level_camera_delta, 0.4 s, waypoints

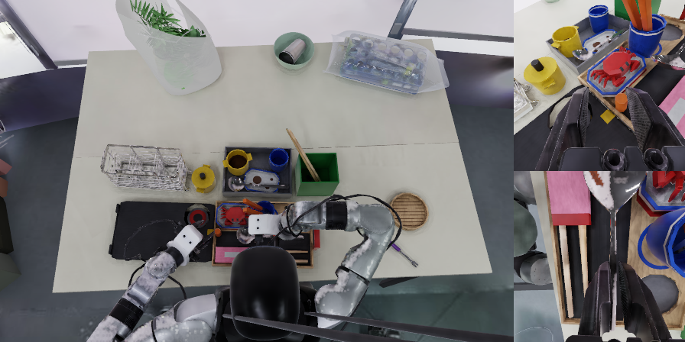R 49 1013 222, -25 97 0, 1 0 100, 6. L -125 985 233, 56 46 69, 72 14 -68, 34. Camera 1103, 0 93 37, 100 0 0

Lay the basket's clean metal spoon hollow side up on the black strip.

R500500500500500500494 L508509484485501491501
